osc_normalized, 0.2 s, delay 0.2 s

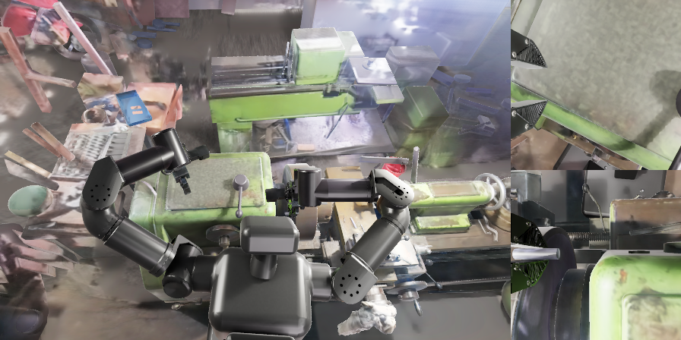R 354 -122 33, 5 1 -100, 99 15 5, 13. L 385 337 117, 0 0 -100, -84 -55 0, 39. Camera -200 23 1154, 56 2 -83, 7 -100 2

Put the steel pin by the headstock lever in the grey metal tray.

[-0.099, -0.126, -0.093, 0.001, -0.018, -0.003, 1.00, 0.000, 0.000, 0.000, 0.000, 0.000, 0.000, 0.22]
